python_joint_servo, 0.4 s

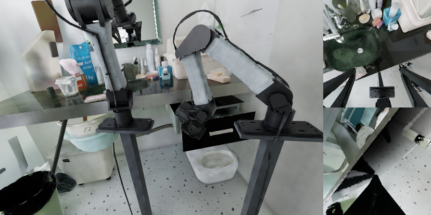R joints 68 142 34 46 31 88, 198 7 99, 63 18 -76, -30 -84 -45, 0. L joints 12 77 98 -84 6 10, 275 289 566, 46 -1 -89, 0 -100 1, 98. Camera -412 -2 539, 88 22 -42, 20 -98 -10
right.servo_j([1.187, 2.480, 0.597, 0.796, 0.545, 1.529])
right.gripper.move(0.000)
left.servo_j([0.208, 1.350, 1.715, -1.472, 0.102, 0.181])
left.gripper.move(0.098)

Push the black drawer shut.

right.servo_j([1.023, 2.598, 0.796, 0.963, 0.581, 1.316])
